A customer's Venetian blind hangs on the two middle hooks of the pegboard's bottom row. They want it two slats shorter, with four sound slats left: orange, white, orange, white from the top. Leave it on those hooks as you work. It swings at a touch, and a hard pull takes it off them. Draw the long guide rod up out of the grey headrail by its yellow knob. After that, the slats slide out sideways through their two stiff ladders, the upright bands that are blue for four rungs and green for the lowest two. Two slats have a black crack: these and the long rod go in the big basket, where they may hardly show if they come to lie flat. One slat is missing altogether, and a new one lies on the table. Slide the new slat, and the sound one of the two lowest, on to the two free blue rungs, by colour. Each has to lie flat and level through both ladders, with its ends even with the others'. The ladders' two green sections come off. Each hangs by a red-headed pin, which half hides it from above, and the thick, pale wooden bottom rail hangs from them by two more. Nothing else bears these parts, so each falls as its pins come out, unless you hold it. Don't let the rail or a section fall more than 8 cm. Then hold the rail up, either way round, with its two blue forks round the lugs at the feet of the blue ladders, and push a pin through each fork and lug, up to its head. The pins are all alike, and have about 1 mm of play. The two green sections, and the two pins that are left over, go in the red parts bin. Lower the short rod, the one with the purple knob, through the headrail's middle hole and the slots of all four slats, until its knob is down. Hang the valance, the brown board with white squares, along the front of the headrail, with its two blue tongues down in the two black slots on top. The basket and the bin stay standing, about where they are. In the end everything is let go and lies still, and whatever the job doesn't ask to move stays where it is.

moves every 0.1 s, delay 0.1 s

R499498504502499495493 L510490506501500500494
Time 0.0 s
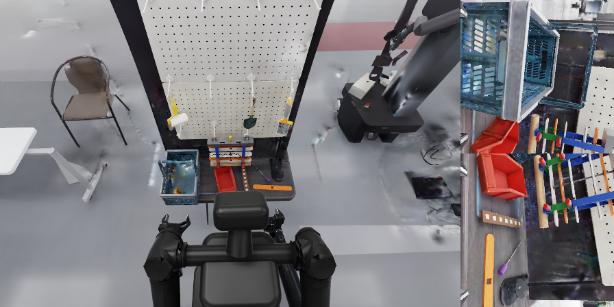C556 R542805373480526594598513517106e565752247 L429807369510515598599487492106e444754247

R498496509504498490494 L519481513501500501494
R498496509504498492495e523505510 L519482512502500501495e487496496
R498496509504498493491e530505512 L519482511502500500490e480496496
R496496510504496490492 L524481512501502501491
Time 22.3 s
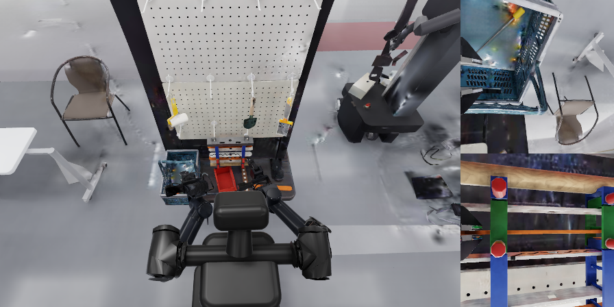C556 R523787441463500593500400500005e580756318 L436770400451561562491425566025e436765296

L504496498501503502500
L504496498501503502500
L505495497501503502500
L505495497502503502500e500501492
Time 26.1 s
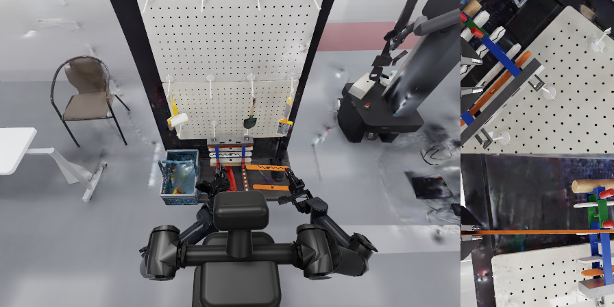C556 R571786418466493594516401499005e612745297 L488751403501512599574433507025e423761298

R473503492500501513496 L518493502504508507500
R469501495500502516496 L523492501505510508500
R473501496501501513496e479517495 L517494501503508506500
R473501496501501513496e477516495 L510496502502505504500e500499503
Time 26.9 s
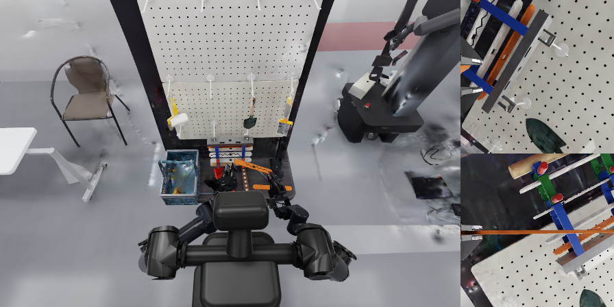C556 R551787415476481595550414496005e596756294 L498748404515506599582443491025e421760302

R472501496500501513496
R475500498501501512496
R474500498501502514496
R473501497501501512496
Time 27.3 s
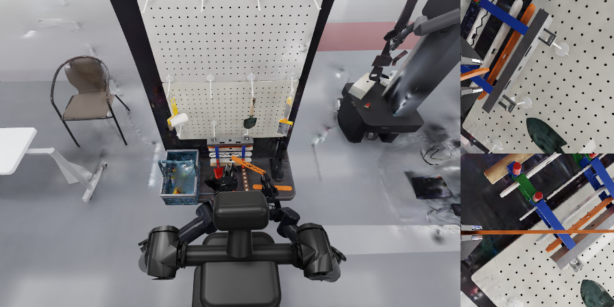C556 R539787413482476595567426494005e587760294 L498748404515506599582443491025e421760302

R479501498500501510496
R483501499500501509496
R483499498501501508496
R487500499501501506496
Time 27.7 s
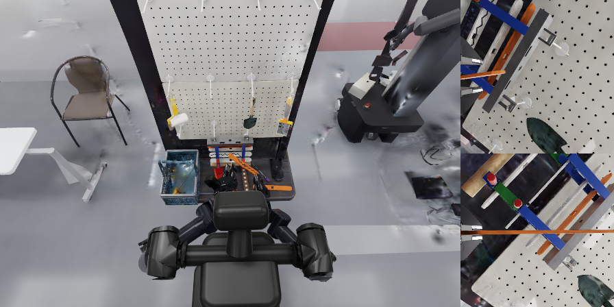C556 R532787412486474596575435493005e580762295 L498748404515506599582443491025e421760302

R489500499500500505496
R492500500500500504496
R493500499500500503496e501499507
R493500499500501504496e501499508
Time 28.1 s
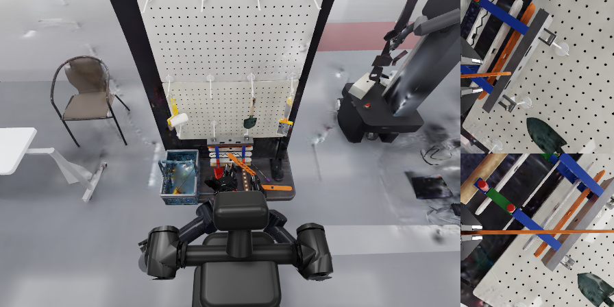C556 R529788411489473596579440492005e577763296 L498748404515506599582443491025e421760302

R491499499501500503496
R491500500501500503496
R494500500
R497499500
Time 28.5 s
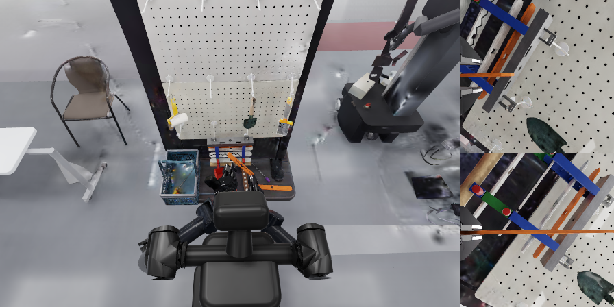C556 R526788411490472596581442492005e577763298 L498748404515506599582443491025e421760302

hold
hold
L501501509
L503502516
L501500514
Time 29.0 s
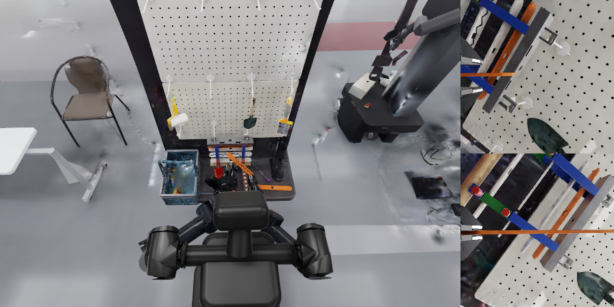C556 R526787411490472596581442492005e576763298 L499749407515506599582443491025e422760303

L501499512
Re506498505 L502501512
Re508498506 L502501512
L501500510
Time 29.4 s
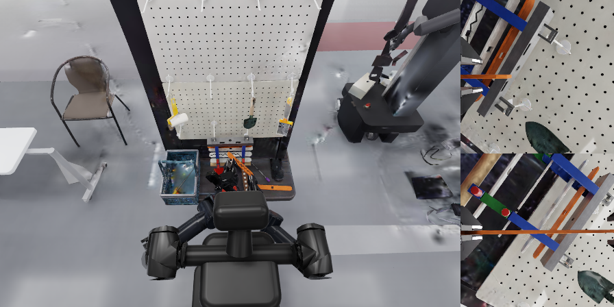C556 R526787411490472596582443492005e577763298 L500749411515506599582443491025e424760306

L500500507
L501500506
L501501507
L501500508500500499500
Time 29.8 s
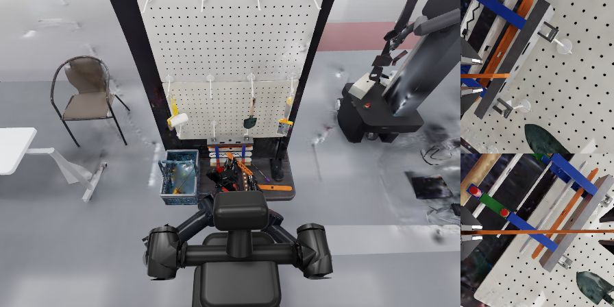C556 R526787411490472595582443492005e578762299 L500750414515505599582443491025e425760308

L501500507
Re506498505 L500500504500500499475
Re506498505 L500499502500500500475
L499499501500500500485
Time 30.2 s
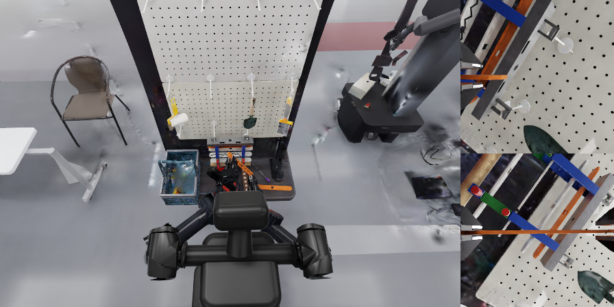C556 R526787411490472596581443491005e579762300 L500750415515505599581442490004e426760309

hold
hold
hold
hold
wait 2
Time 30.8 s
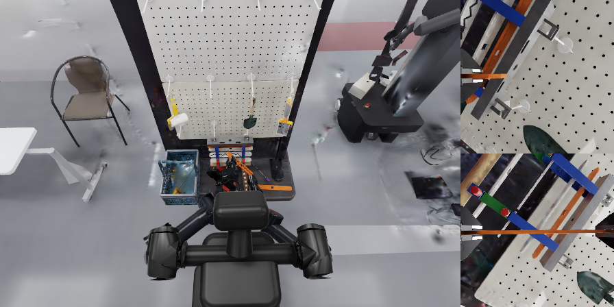C556 R526787411490472596581443491004e579762300 L500750416515505599581442491004e426760309

hold
R500500500500500500516
R500500500500500500516
R501501500500500500513
hold
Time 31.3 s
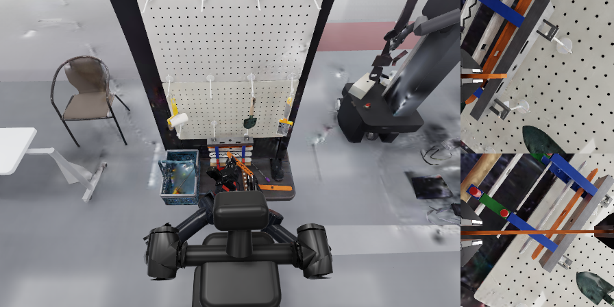C556 R526787411490472595582443492018e579762300 L500749416515505599581442491004e426760309

R502501501
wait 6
R502503486500500499500
R505507471499500497500
R503509475499499497500
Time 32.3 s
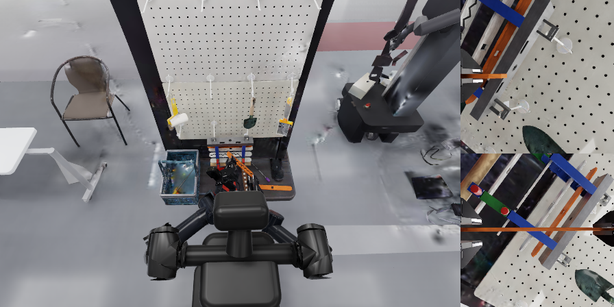C556 R528788407490472595580441491019e581761299 L500749416515505599581442491004e425760309

R504503488499498492500 L489490500500500502496
R508497496499498486500 L478480500499500504496
R509497497499499488500 L478479502501499504496
R507496499499499491500 L476480501501499504496
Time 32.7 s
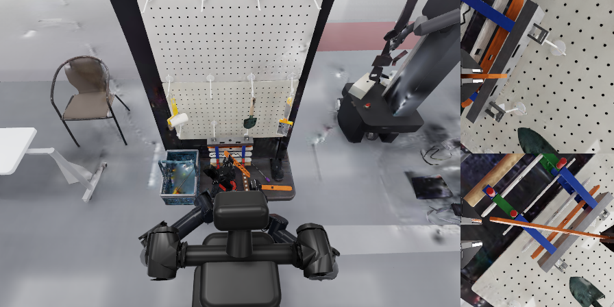C556 R531788404484475595571430493019e588760294 L494744416515506599583445491004e419758309

R507496501499498489500 L472482499500499504496
R509495502500498488500 L465476499501498504496
R505497501500499492500 L477485500501499503496
R505497501499499492500 L475492498501498502496
